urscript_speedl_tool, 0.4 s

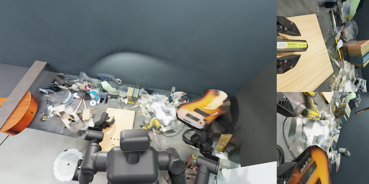R 438 1148 374, -29 57 77, 93 -2 36, 108. L -219 1273 526, 35 70 62, 87 0 -49, 51. Camera 1354, 2 83 55, 100 -3 0

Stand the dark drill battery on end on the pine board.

speedl(in_tool([0.000, 0.000, 0.000, 0.00, 0.00, 0.00]), a=5) # right
rq_move(0) # right
speedl(in_tool([0.003, 0.001, 0.002, 0.00, 0.01, 0.01]), a=5) # left
rq_move(255) # left
